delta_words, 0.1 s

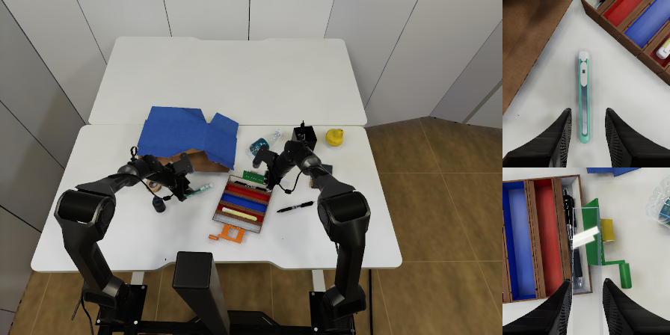R 87 907 546, -30 94 15, 40 -2 92, 27. L -192 931 516, 42 89 20, 44 0 -90, 31. Camera 997, 2 84 54, 100 -3 0

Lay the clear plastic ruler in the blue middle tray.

R left 24 up 5 near 21 tipnear 1 ccw 1 tipright 1 close 4 L tipaway 0 open 1
